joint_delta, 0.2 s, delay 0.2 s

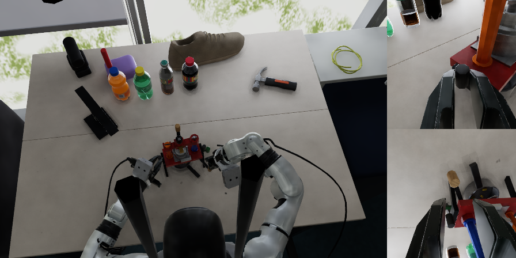R joints -83 -49 59 20 -17 -70 70, 299 -73 119, 13 24 -96, -31 93 19, 26. L joints -19 51 -26 -10 -45 11 -4, 347 108 79, 80 -54 -25, -56 -83 -2, 13. Camera -27 12 1047, 44 -3 -90, -8 -100 -1

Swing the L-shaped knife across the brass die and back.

R575550405403255412444501 L500500500500500500500487
